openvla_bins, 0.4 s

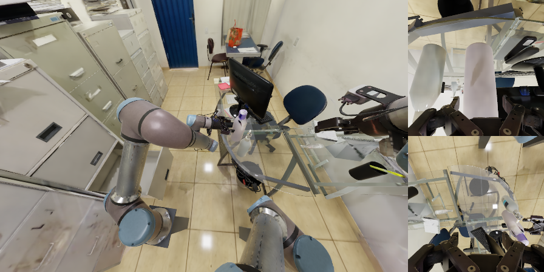R 449 -20 408, 13 14 98, -99 -9 14, 87. L 201 -70 805, 94 8 32, -13 -79 60, 87. Camera 771, -5 -59 -80

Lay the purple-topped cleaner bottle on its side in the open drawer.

128 128 128 128 128 128 255 145 129 134 128 128 128 254
